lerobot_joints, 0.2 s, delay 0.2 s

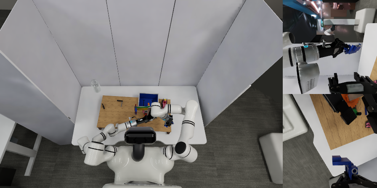R joints 73 81 -140 -102 -100 -113 198, 269 -248 276, 2 -47 -88, 92 -33 20, 7. L joints -17 -106 138 81 16 30 47, 303 -101 307, 33 -94 0, -3 -1 -100, 51. Camera -162 13 1510, 48 -2 -87, -1 -100 2
{"right_j1.pos": 73.3, "right_j2.pos": 81.0, "right_j3.pos": -139.5, "right_j4.pos": -101.7, "right_j5.pos": -100.0, "right_j6.pos": -112.5, "right_j7.pos": 197.7, "right_grip.pos": 11, "left_j1.pos": -17.4, "left_j2.pos": -105.6, "left_j3.pos": 138.3, "left_j4.pos": 80.7, "left_j5.pos": 15.9, "left_j6.pos": 30.4, "left_j7.pos": 47.5, "left_grip.pos": 84}

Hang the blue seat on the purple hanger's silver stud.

{"right_j1.pos": 78.1, "right_j2.pos": 79.4, "right_j3.pos": -138.3, "right_j4.pos": -93.5, "right_j5.pos": -92.7, "right_j6.pos": -113.0, "right_j7.pos": 209.1, "right_grip.pos": 0, "left_j1.pos": -22.8, "left_j2.pos": -110.6, "left_j3.pos": 139.1, "left_j4.pos": 70.0, "left_j5.pos": 10.2, "left_j6.pos": 38.1, "left_j7.pos": 39.3, "left_grip.pos": 85}
